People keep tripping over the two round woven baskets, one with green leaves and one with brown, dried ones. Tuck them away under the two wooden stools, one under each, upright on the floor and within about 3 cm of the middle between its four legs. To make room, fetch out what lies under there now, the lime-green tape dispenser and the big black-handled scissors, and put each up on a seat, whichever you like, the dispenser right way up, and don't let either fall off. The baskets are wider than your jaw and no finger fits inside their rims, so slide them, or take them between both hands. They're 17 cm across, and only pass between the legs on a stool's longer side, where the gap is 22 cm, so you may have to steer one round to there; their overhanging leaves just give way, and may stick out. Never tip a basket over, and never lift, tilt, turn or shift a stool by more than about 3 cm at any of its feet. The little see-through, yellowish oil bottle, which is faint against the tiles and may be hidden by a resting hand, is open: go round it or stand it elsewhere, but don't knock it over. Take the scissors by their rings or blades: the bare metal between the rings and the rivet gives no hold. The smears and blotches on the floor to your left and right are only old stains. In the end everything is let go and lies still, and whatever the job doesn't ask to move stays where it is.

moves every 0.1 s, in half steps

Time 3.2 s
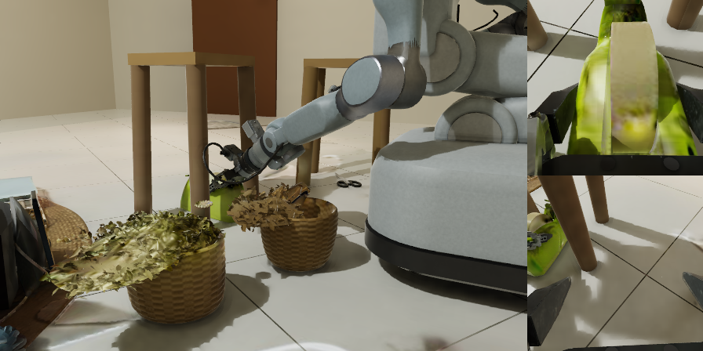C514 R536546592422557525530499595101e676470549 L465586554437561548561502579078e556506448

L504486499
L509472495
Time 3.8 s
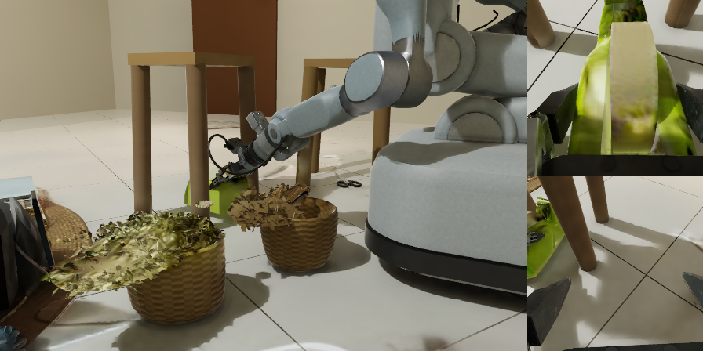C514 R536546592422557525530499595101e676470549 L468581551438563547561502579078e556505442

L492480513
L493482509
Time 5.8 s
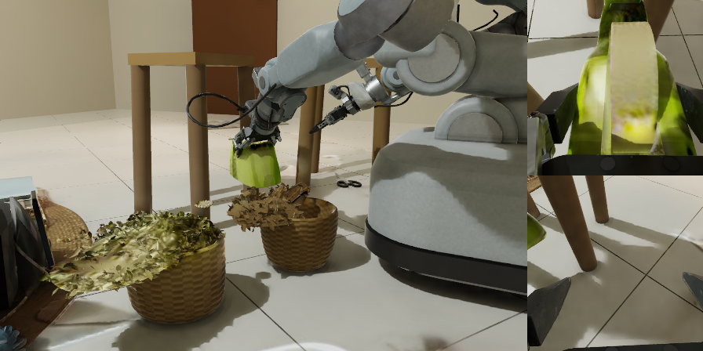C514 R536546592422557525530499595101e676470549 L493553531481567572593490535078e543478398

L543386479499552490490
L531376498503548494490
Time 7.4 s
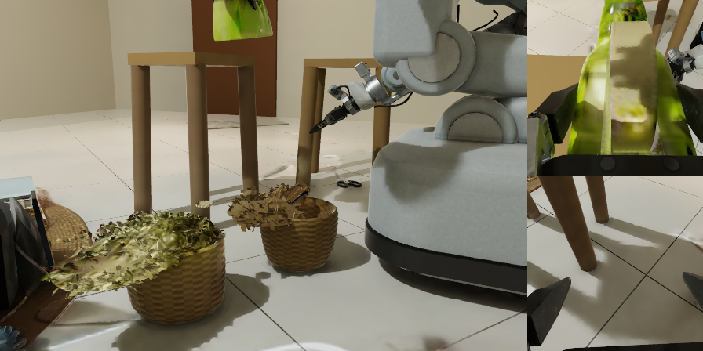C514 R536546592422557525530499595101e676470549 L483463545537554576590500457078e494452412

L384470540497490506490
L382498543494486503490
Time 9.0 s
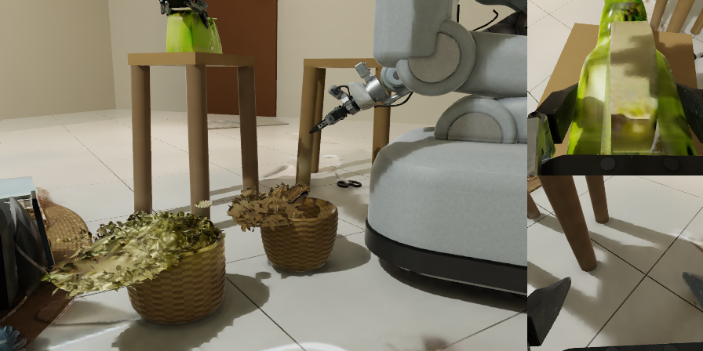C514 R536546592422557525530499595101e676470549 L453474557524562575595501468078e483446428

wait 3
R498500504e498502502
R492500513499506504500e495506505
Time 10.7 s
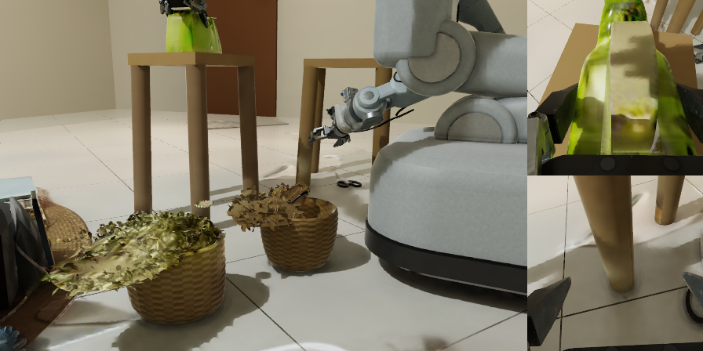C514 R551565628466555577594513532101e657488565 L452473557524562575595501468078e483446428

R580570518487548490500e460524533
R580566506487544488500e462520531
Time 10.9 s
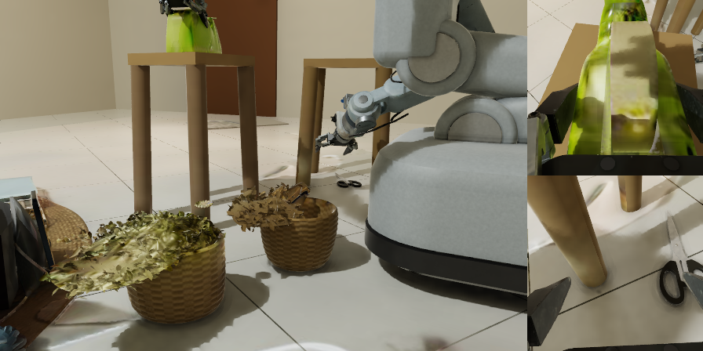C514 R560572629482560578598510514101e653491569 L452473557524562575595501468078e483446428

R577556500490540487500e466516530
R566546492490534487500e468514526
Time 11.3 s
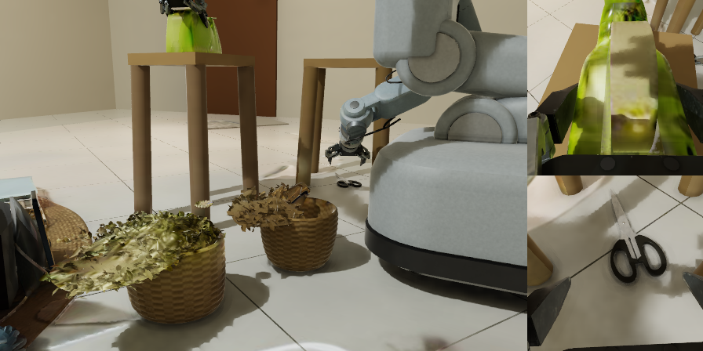C514 R573581626506566575599502490101e647493573 L452473557524562575595501468078e483446428

R523514495497512496500e489504511
R510506499e496502503
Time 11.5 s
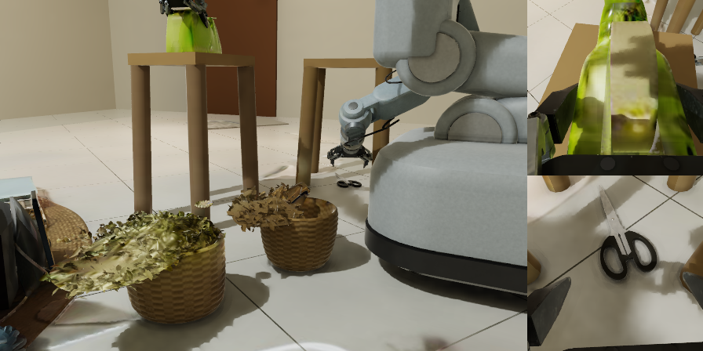C514 R575582626510566574599501486101e647494574 L452473557524562575595501468078e483446428

hold
hold
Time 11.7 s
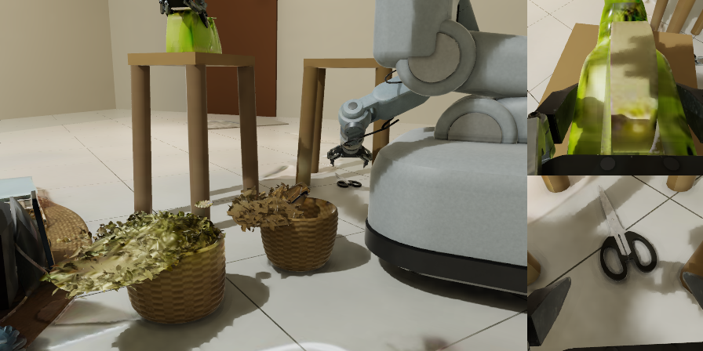C514 R575582626510566574599501486101e646494574 L452473557524562575595501468078e483446428

hold
hold
R506518519500504500500 L500500500500500500523
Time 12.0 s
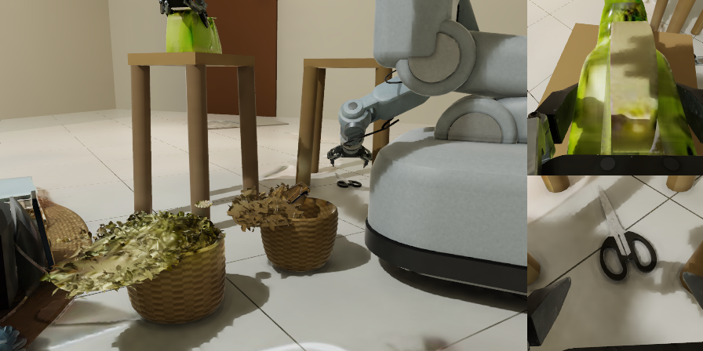C514 R575583626510567574599501486101e646494574 L452473557524562575595501468079e483445428

R509536537502510500500 L500498500500500500523
R516546552504514499500e468524470 L500500500500500500521
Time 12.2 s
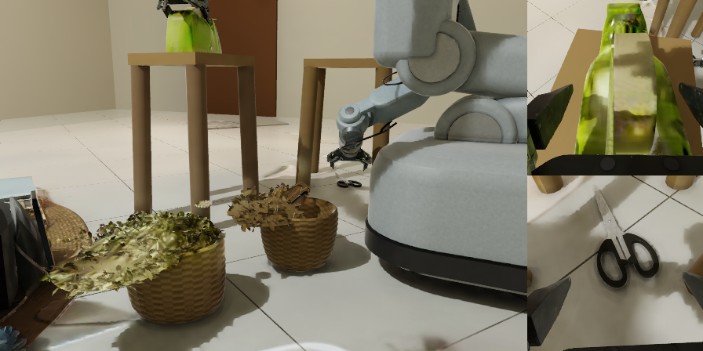C514 R576587631513566574598501482101e644495573 L452471558524561576595502468096e483445428

R517554557502516498500e462526465 L502512498498500500507
R522554551500514498500 L498498482e500478484
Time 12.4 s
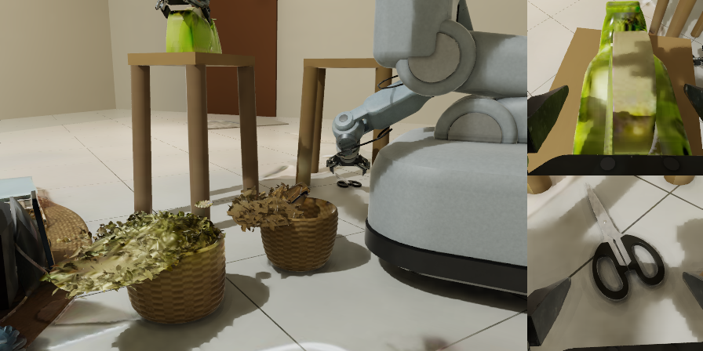C514 R577592636516566574597501477101e640498570 L453472557525561575595501468100e483444427

R518548549502512498500 L490476465e501466474
R514540532502508498500 L477448445502500502500
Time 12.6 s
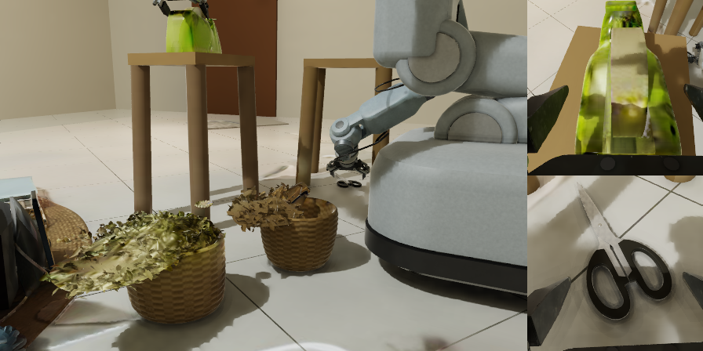C514 R579597640519565574597501474101e636499571 L451468553525561575595501468100e483441424

R510534519 L478436437
R507526509 L466434415508502501500
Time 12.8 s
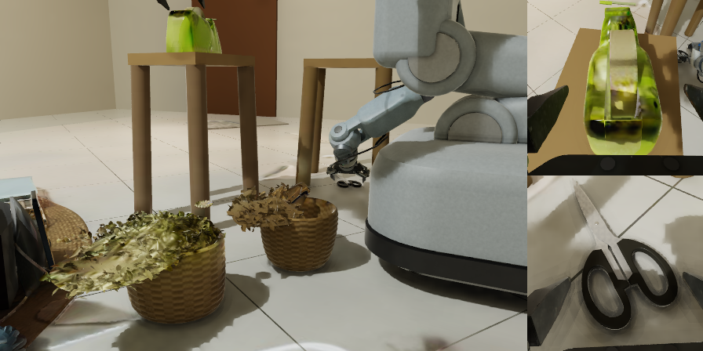C514 R580600642520565574596501473101e634500571 L450462545526560576594502466100e484438420

R503520506 L460434398514506504500
R500510502500500500460 L459498392512506502500e531484443
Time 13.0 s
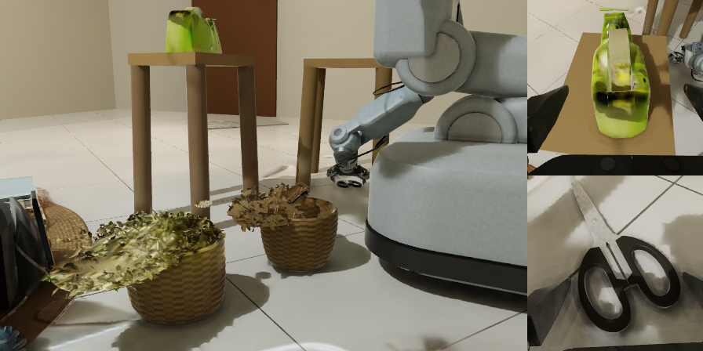C514 R580601643520565574596500473096e634500571 L446456535527556578593506463100e487436414

R500504500500500500460 L466554401510508499500e530498453
R500502500500500502460 L483610415504506497500
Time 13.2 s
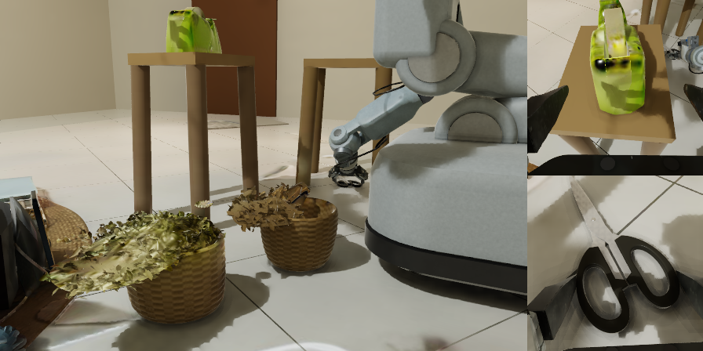C514 R580601643520564574596501473091e633500571 L443463526530553579592507460100e490436410

R500500500500500502460 L491626430500504498500
R500502498498500500460 L504632440498506498500
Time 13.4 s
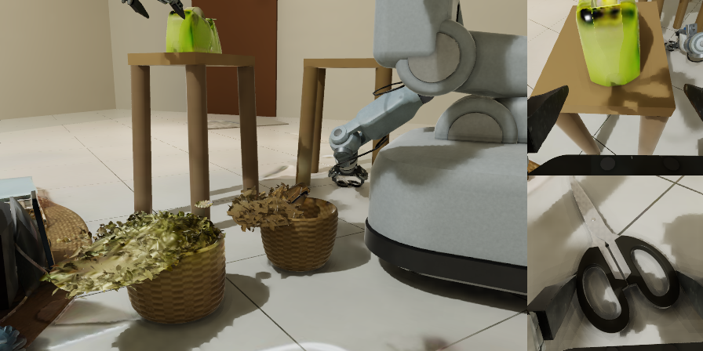C514 R580601643520565574596501473091e634500571 L443475519532553579591508458100e492439408

R501502496498500500460e497502492 L509630445498506498500
Re497502490 L515632443497504496500
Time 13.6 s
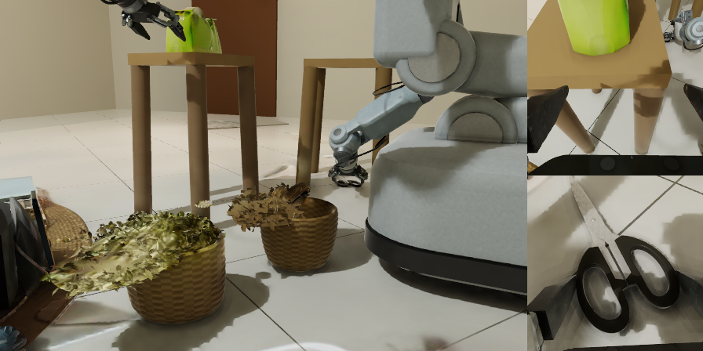C514 R580601643520565574596501473091e633500570 L444488514534553578589508456100e494441407

L521630442496506498500
L532628442494506497500
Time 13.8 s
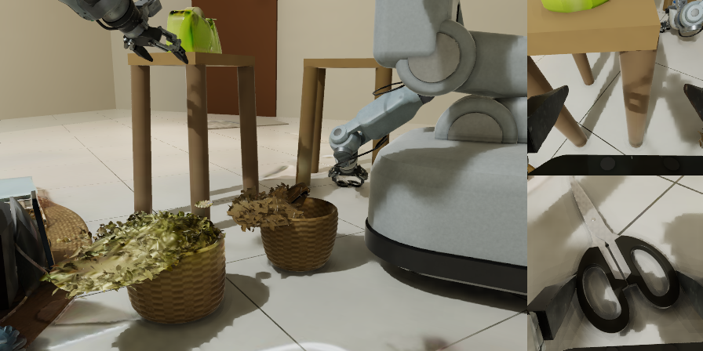C514 R580601643520565574596501473091e634500570 L447501508536553576588507453100e496444406

L536626442494506497500
R499486492 L542622437494506497500
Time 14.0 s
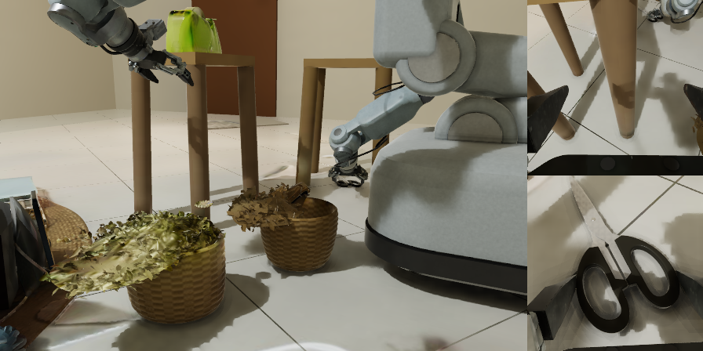C514 R580601642520565573596501473091e634500570 L451513503538554575587506451100e497446405

R498472488 L545618433495506495500
R489460491 L549612430493508495500
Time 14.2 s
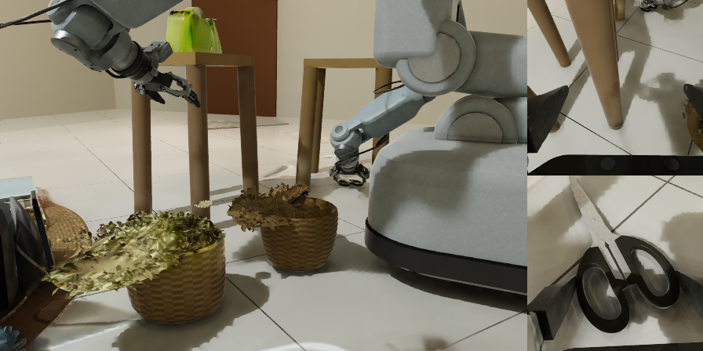C514 R581599640521566572596500473091e636500569 L455524496541555573585505448100e499448404

R486452496 L554610426492508497500e511510493
R490468501 L560602425492506497500e514506488
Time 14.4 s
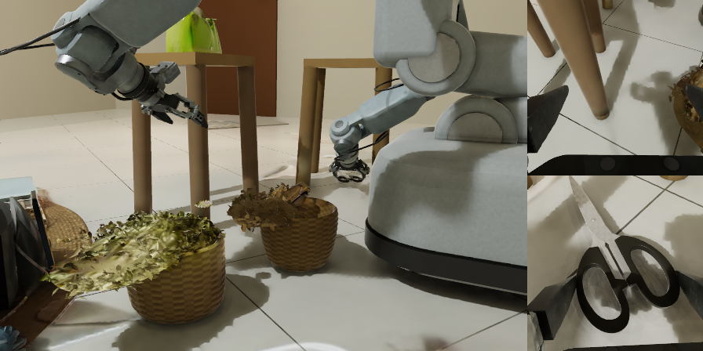C514 R580595639521566572596500473091e637499569 L461534489544556570584503445100e500450404

R493484505 L563600415491504495500
R497492508 L567592414490502497500
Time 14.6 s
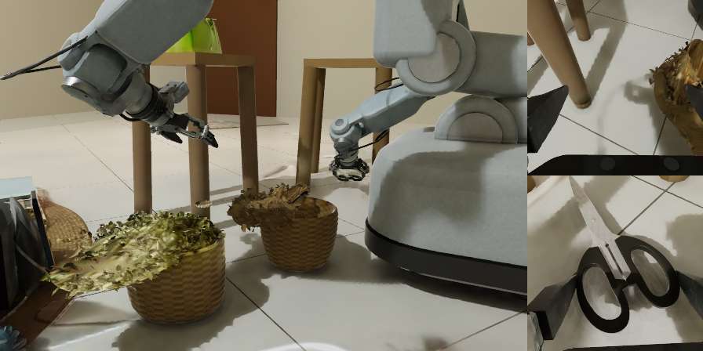C514 R580595639520566572596500473091e638499569 L467544481545558568583501444100e502450402

R497494510 L573590417490500499500
R495494509e495504491 L581582418490498499500
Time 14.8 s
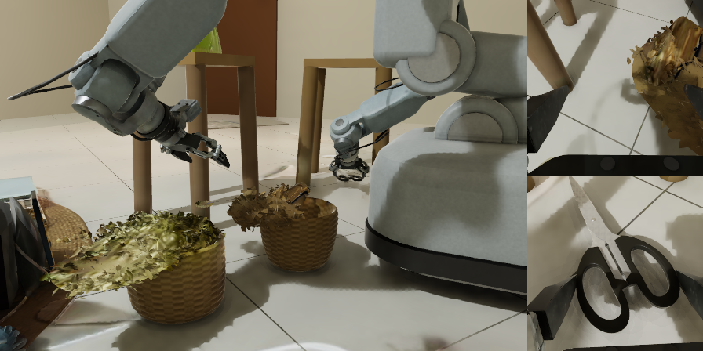C514 R579595639520566573596500473091e638499569 L474552472545560566583500444100e505450399

R495492509e495504489 L589578421490496501500
R499498504 L596576424490490503500
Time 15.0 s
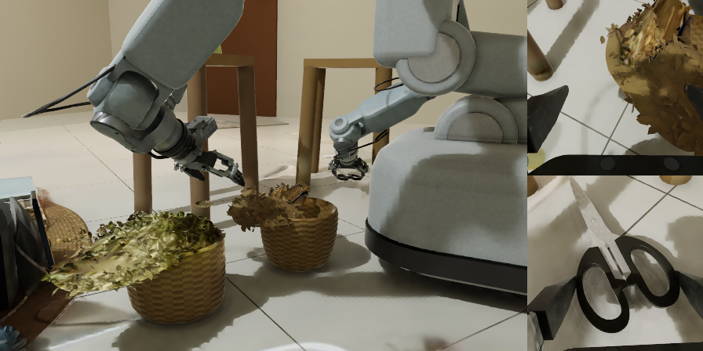C514 R579594639520565573596501473091e637499568 L482560465542563565585499447100e509448395

L602574428490488503500
L602572440490484501500
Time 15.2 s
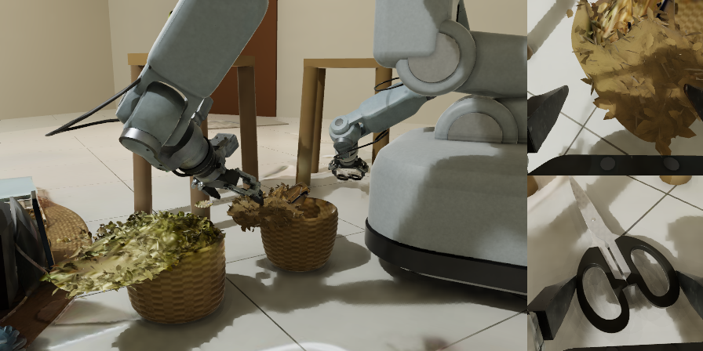C514 R579594640520565573596501473091e637499568 L491567458537566565588499452100e513445391

L597568452492482503500e544490469
L592568461492480503500e541498475
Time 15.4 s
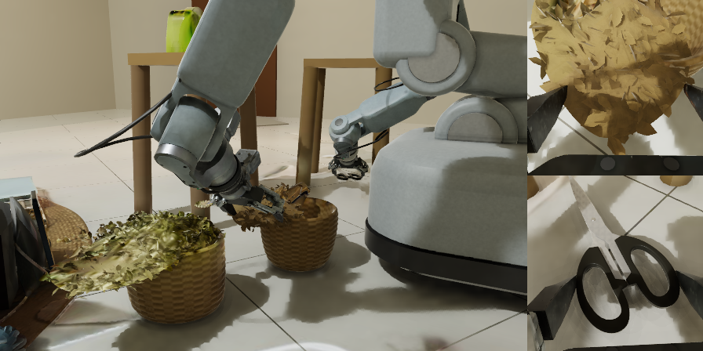C514 R579594640520565573596501473091e637499568 L500575453531569566591499458100e517445388

L582568470492476501500
L563556480494480501500
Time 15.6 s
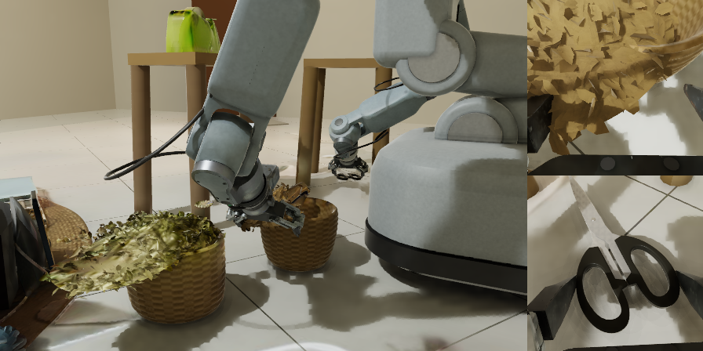C514 R579594640520565573596501473091e637499568 L507581450524571566594500466100e520445386

L554546485494486501500
L529524496496492499500
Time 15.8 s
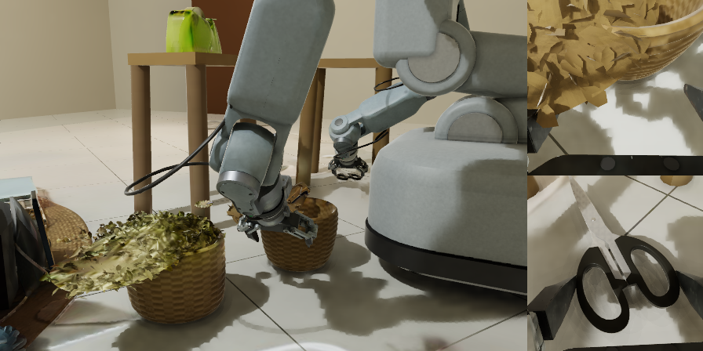C514 R579594640520565573596501473091e637499568 L511585449521572566595500470100e521445386

L516508500
hold
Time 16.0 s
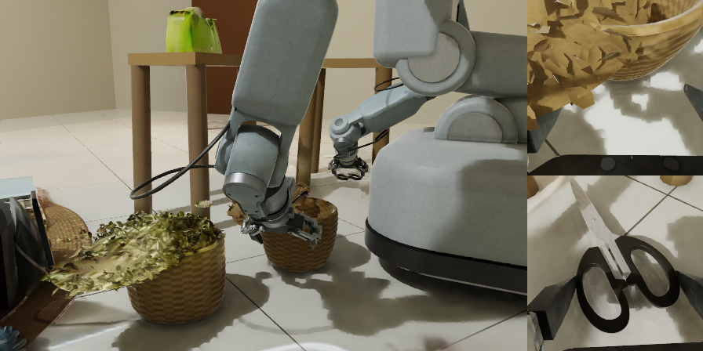C514 R579594640520565573596501473091e637499568 L512585449521572566596499471100e521446386

hold
hold
R493486477495498505490 L506514517502500500500
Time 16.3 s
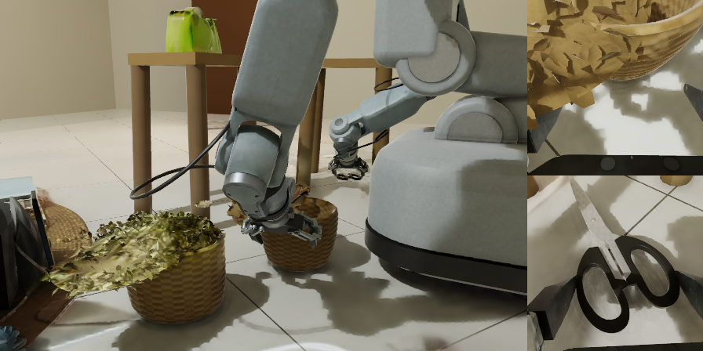C514 R579594639519566573596501473091e638499567 L512586449521572566596499471100e521446386

R483474456489494511490 L510526534
R479456431480488518490 L513530544504500499500
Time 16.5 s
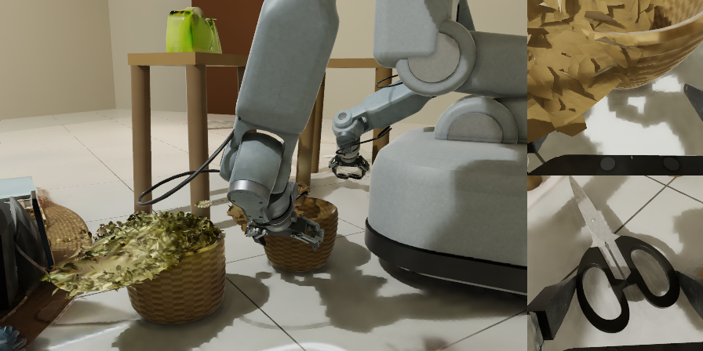C514 R578592633515571569597503476091e643497566 L513588454521571567596499471100e522450387

R476442418475484521490 L509526541
R481428409473480525490 L509518539
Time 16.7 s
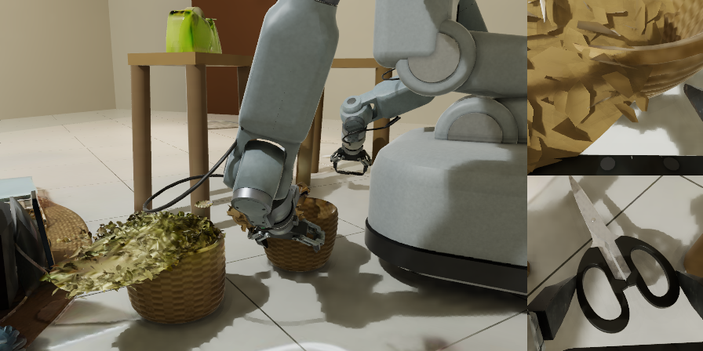C514 R576586624505578563598508481091e652492566 L515591458521571567596499471100e522453389

R486420405470476526490 L509508539
R495412409470470526490 L510500546504500499500
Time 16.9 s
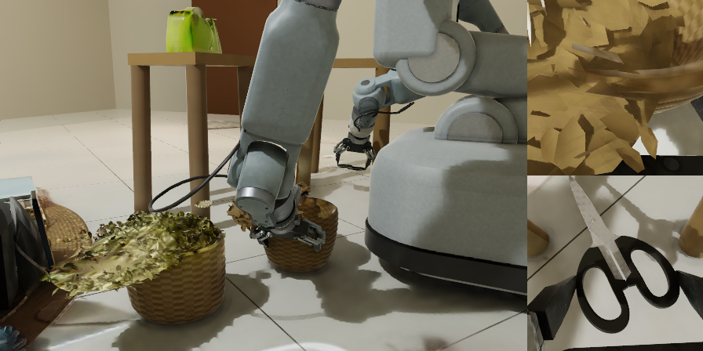C514 R575579615492584553598516489091e662484566 L515592461521571567596499471100e522454389

R495408413472468527490 L514498552508502497500
R492402422474464527490 L516498563510502497500e513532510
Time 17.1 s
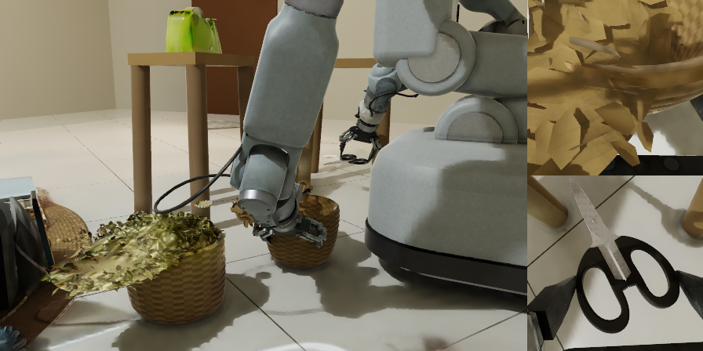C514 R575571606478588542597525499091e673472569 L517592467523568569595499470100e522457390

R485400428474458527490 L517498571510502497500e515536512
R479398445479454526490 L522500581511502495500
